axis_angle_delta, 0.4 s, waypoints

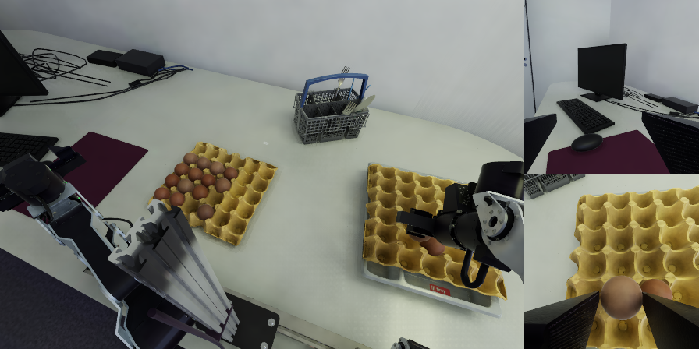R 267 -303 162, 48 3 -88, 4 -100 -1, 43. L 89 539 225, 34 94 -2, 94 -34 2, 88. Camera -61 -66 627, 58 22 -79, 35 -94 0

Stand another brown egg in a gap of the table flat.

right position: 7.6 13.1 3.8; rotation: 0.01 -0.04 1.00 25.2; gripper: 3.8
left rotation: 0.82 0.58 -0.03 0.1
